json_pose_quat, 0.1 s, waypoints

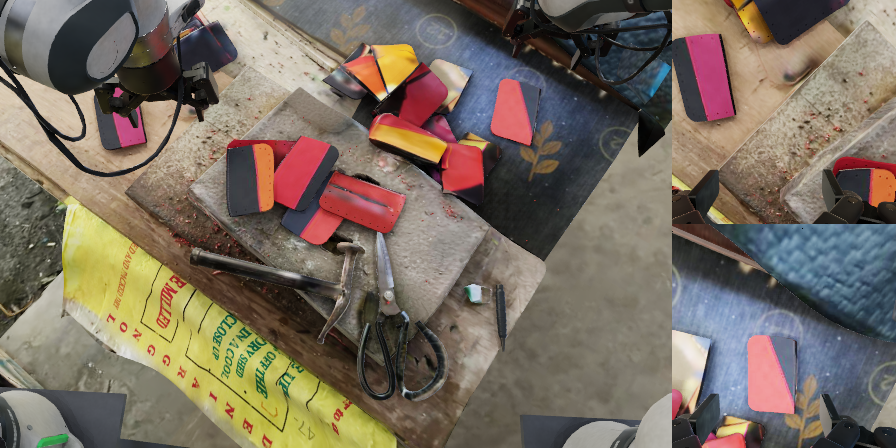R 582 -311 119, 0 -3 -100, -21 -98 3, 84. L 440 229 120, -1 0 -100, 17 -98 0, 87. Camera -1 1 876, 37 -2 -93, 5 -100 4
{"right": {"position": [0.582, -0.311, 0.119], "rotation": [0.015, 0.994, -0.105, 0.002], "gripper": 0.084}, "left": {"position": [0.440, 0.229, 0.120], "rotation": [0.002, -0.996, -0.087, 0.003], "gripper": 0.087}}

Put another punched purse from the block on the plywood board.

{"right": {"position": [0.579, -0.306, 0.123], "rotation": [0.002, 0.995, -0.100, -0.004]}, "left": {"position": [0.402, 0.186, 0.124], "rotation": [-0.001, -0.994, -0.106, -0.001]}}
